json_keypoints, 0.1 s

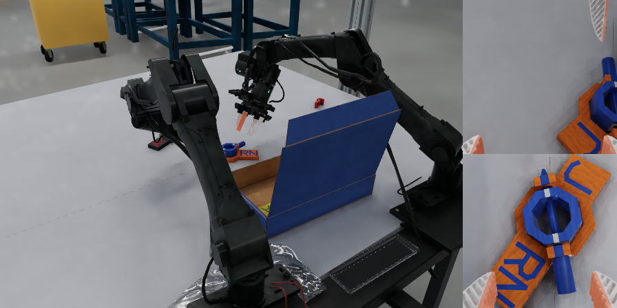R 460 -38 72, -13 57 -81, 99 0 -16, 55. L 519 100 88, 19 -84 -50, -97 -23 2, 68. Camera -404 589 625, 71 -48 -51, -56 -83 0
{"right": {"points": [475.9, -106.3, 169.6, 423.3, -38.2, 78.0, 497.4, -38.4, 66.0]}, "left": {"points": [496.1, 201.4, 148.0, 475.9, 90.0, 88.5, 561.6, 110.2, 86.9]}}

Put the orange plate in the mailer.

{"right": {"points": [469.0, -102.8, 184.6, 419.8, -43.3, 85.3, 494.1, -50.3, 73.0]}, "left": {"points": [516.2, 239.5, 133.7, 511.5, 130.6, 68.9, 589.0, 157.3, 70.3]}}
